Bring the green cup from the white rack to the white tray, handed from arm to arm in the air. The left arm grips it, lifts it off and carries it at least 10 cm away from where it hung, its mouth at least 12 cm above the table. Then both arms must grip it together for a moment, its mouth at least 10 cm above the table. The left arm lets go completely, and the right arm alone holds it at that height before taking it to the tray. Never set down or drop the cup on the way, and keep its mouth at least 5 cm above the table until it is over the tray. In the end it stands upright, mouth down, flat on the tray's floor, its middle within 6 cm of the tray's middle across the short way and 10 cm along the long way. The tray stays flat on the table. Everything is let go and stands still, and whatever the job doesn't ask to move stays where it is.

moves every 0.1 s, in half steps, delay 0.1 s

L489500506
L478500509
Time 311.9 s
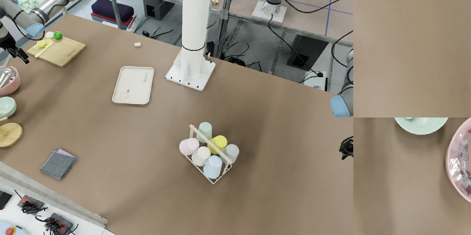C557 R288708477498600507412495547089 L665692322514599498418513556088

L467502515
L471500513
L467500515
L465500516
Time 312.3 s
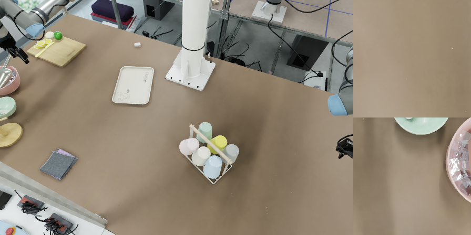C557 R288708477498600507412495547089 L661692324514599498418513556088

L460500519
L458502520
L455502522
L454502520
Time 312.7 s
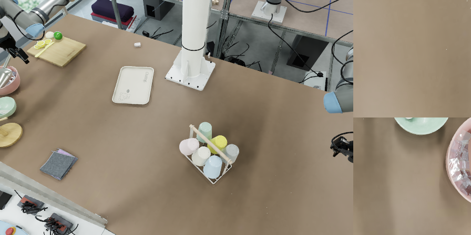C557 R288708477498600507412495547089 L656693326514599498418513556088

L459502517
L459500517500502500500
L457500518
L456500519
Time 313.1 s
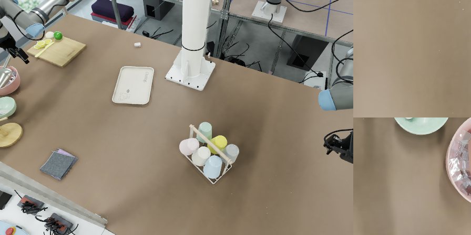C557 R288708477498600507412495547089 L652693328514599498418513556088

L454500520500504500500
L454500520
L452500521
L452500521
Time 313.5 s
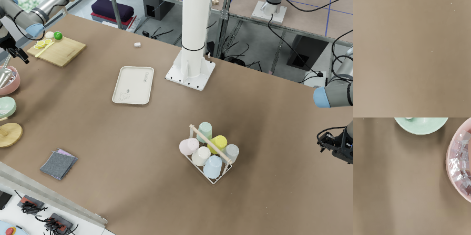C557 R288708477498600507412495547089 L646693330514599498419513557088

L456500519
L456500519502502499500
L456500519
L456500519503504501500
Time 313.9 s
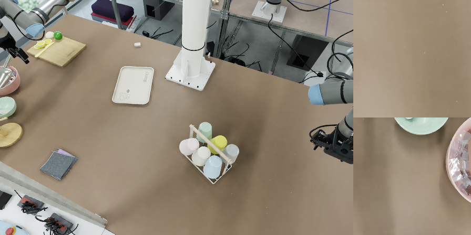C557 R288708477498600507412495547089 L641693333514599498419513558088

L454500520
L454500520
L452500521
L452500521500504500500
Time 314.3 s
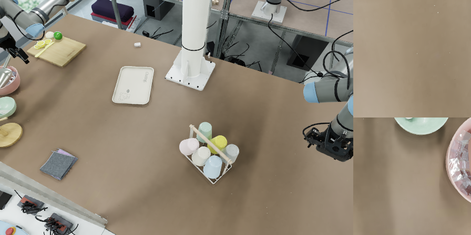C557 R288708477498600507412495547089 L636693335514599499420512559088

L456500519
L456500519
L456500519
L456500519502504499500
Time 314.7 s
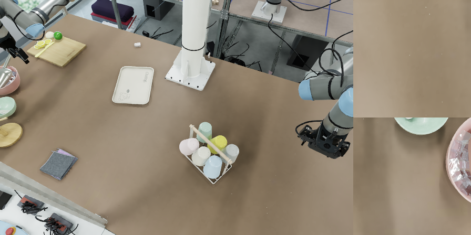C557 R288708477498600507412495547089 L630694338514599499421512560088

L454500520
L454500520
L452500521
L452502521501504502500
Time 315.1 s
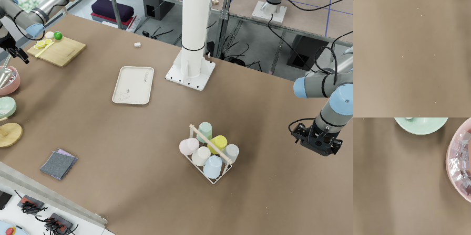C557 R288708477498600507412495547089 L626694340514599499421512561088

L456500519
L456500519
L456500519
L456500519500502500500
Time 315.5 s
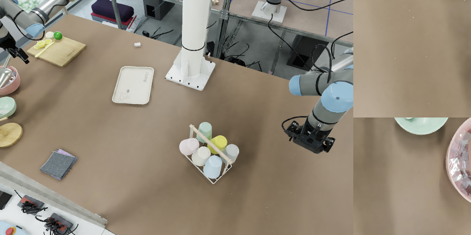C557 R288708477498600507412495547089 L620694342514599500422511562088

L454500520502504499500
L454500520
L452500521
L452500521
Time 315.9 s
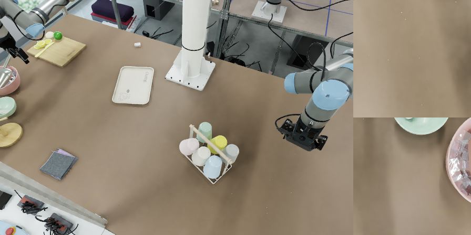C557 R288708477498600507412495547089 L615694344514599500423511563088

L456500519
L456500519500504500500
L456500519
L456502519
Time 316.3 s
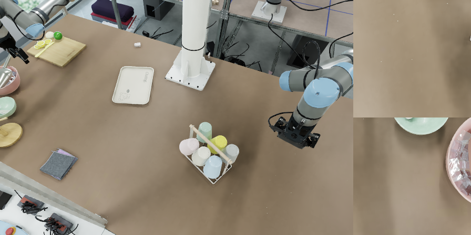C557 R288708477498600507412495547089 L610694347514599500423511563088

L454502520501504502500
L454502520
L452500521
L452500521503504501500
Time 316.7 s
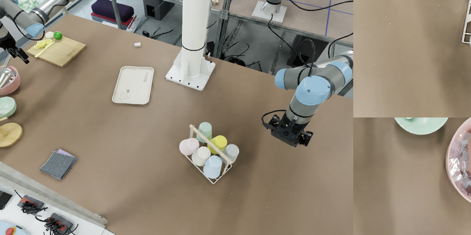C557 R288708477498600507412495547089 L605695349514599500424510564088

L457500521
L457500521
L457500521
L456500519
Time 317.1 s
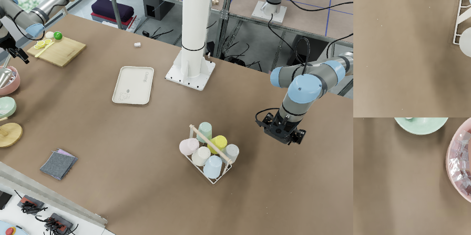C557 R288708477498600507412495547089 L600695351514599501425510565088

L454500520500504500500
L454500520
L452500521
L452500521
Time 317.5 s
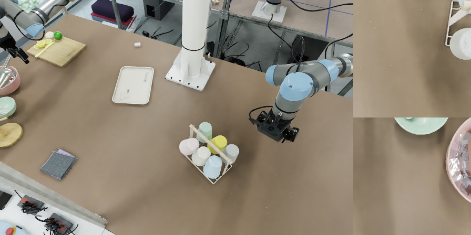C557 R288708477498600507412495547089 L594695354514599501426510566088

L457500521500502500500
L457500521502504499500
L457500521
L456500519
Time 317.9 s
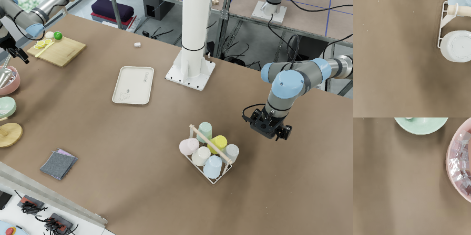C557 R288708477498600507412495547089 L589695356514599501427510567088

L454500520
L454500520501504502500
L452502521
L452502521
